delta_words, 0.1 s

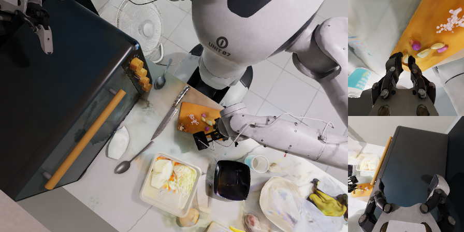R -334 338 219, -29 56 -77, -94 -2 33, 120. L 191 743 75, 0 100 0, -35 0 94, 13. Camera 771, 0 98 19, 100 0 0

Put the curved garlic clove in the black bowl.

L right 3 up 27 near 20 cw 2 close 13
